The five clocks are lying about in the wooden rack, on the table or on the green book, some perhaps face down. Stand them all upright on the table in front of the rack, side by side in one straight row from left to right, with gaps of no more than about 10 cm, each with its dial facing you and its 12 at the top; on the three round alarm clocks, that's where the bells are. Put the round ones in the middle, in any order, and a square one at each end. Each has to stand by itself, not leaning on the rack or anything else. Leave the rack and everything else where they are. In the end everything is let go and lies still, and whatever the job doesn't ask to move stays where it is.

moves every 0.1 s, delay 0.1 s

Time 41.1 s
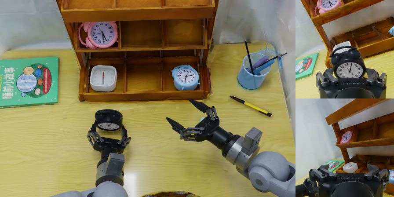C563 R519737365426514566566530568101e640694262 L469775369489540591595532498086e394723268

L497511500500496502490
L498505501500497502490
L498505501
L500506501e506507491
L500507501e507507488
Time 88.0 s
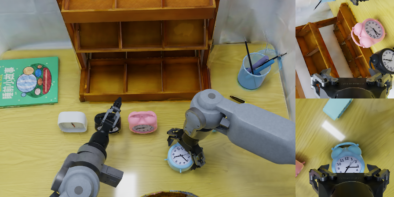C563 R526788343483598487565501424092e615701305 L477748368523541588460587470101e399728237

R500500500500500500460
R500500500500500500460
R500500500500500500460
R500500500500500500460
hold
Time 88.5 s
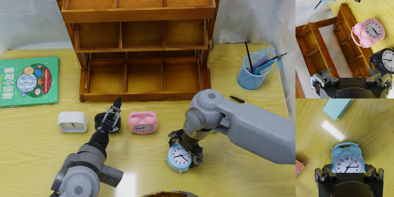C563 R526788343483598487565501424085e615701305 L477748368523541588460587470101e399728237

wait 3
R500490500501499499490
R500480501502499499490
R498475509509497498490e502499499
R499475513515495496490e501498500
R495480509516494496490
R497484509516493495490
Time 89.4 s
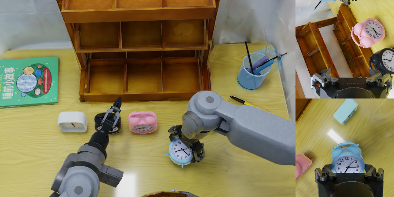C563 R527779347490599504569510428085e616699306 L477748368523541588460587470101e399728237

R498487510516493494490
R498488510516493494490
R496489509515493495490e498482513
R496490509515493495490e497480515
R498490512517493494490
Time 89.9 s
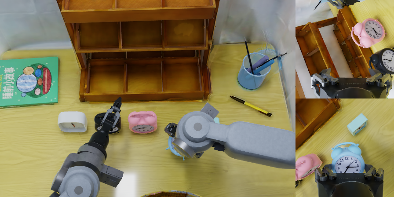C563 R527773353499595532578521441085e615694309 L477748368523541588460587470101e399728237

R497493509516493494490
R497495508515493494490
R497495509516493494490
R497497509516493495490
R497499507515493495490
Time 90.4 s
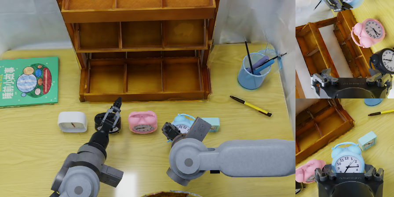C563 R526769360503581559587527458085e612692313 L477748368523541588460587470101e399728237

R498500508514494494490
R498501508513494494490
R498502510514494495490e498522489
R500503509514494495490e502529482
R502509505513496495490
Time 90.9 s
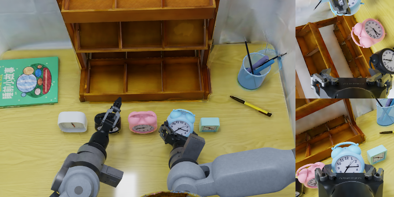C563 R525768365502561579593528476085e609697312 L477748368523541588460587470101e399728237

R501507509514495494490
R499509509514494494490e500526481
R500509510515494494490e503531473
R504514508515496494490
R503514510515495494490
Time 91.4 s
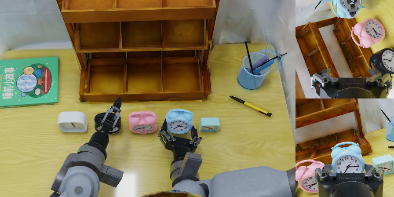C563 R525770370498536593597522493085e609709304 L477748368523541588460587470101e399728237

R501516507511496495490e499523478
R501516505507497496490e501524473
R504515503504499498490
R503510504504500498490
R500505503503500499490e500513482
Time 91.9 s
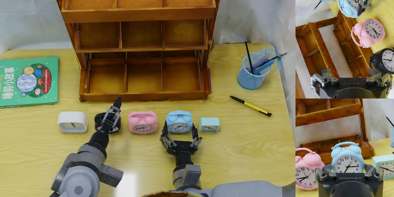C563 R526777373495523597599516501085e609717295 L477748368523541588460587470101e399728237

R498505501e502515477
R503508500
R502507501
R499506502e500511482
R497502501e500510483
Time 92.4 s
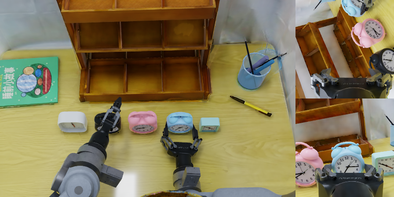C563 R525780373494522597599516502085e608722290 L477748368523541588460587470101e399728237

R502502500
hold
hold
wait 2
R500500501501499500517 L490498489
R500500501501499500517 L480497478500499498500
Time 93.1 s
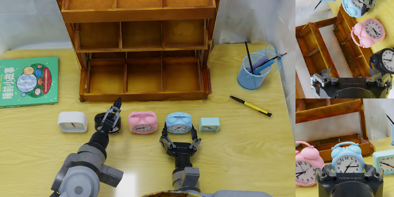C563 R525780373495522597599517502085e608724286 L476748367523541588460587470101e396725234

R500500500500500500515e501506487 L477495473500499497500
R499500499500500500505e501508484 L477493473
R501501498 L476492474
L479492475e488469468
R501498494 L480491474501500502500e490467467
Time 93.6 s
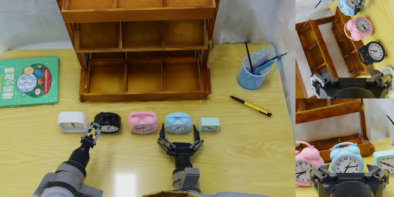C563 R525780373494522597599516502101e609726282 L463746353523541588462587470101e386710221

R501497486e505507477 L480490473
R500498485e504509474 L485491479500501502500
R501497478497501501500 L493495490
R502491472496501500500 L499497498e505501492
R500482473490500500500 Le508506492
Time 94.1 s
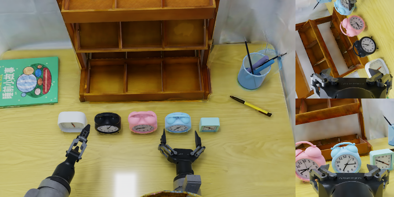C563 R526778364496524597599516500101e612726275 L457743345523541588459586471101e382697211

R499477480486499501500e518492482
R497474492492499502500e512496482
R499479495496499502500
R500484494496498500500
R501483497497498500500
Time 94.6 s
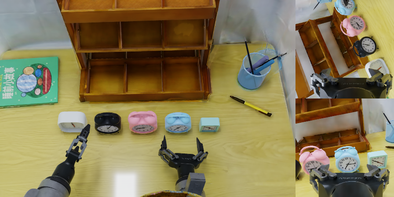C563 R526770357494540591599516500101e617723271 L457743345523541588459587470101e383699209

R500484499498499501500e505499490
R500487500498499500500e503501487
R500491498 Le504503496
R501491499499499500500 Le504503496
R501492498498499500500
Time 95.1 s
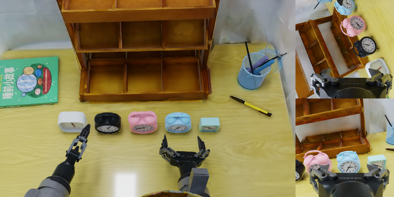C563 R525765356492544590599516501101e619722269 L457743345523541588459587470101e384699209

R501490499
R501491501e501502490
R501495502e500503490
hold
hold
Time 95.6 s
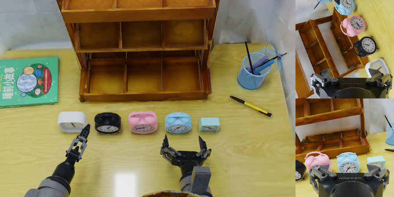C563 R526762356491545589599516501101e620722267 L457743345523541588459587470101e384699208

hold
hold
hold
hold
hold
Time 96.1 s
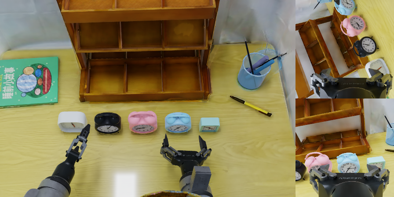C563 R526762356491544589599516501101e620722267 L457743345523541588459587470101e384699208

hold
hold
hold
hold
hold
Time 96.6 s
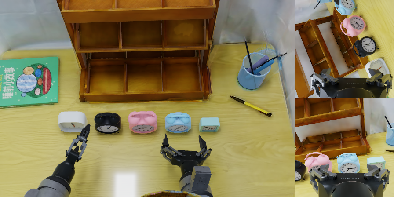C563 R526762356491544589599516502101e620722266 L457743345523541588459587470101e384699208

hold
hold
hold
hold
hold
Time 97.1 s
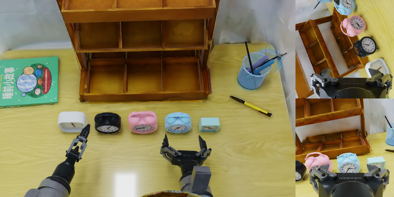C563 R526762356491544589599516502101e620722266 L457743345523541588459587470101e384699208

hold
hold
hold
hold
hold
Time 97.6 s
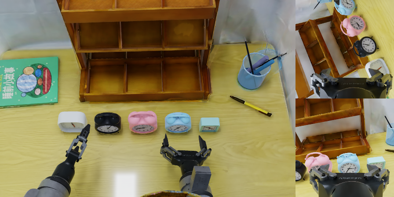C563 R526762356491544589599516502101e620722266 L457743345523541588459587470101e384699208

done
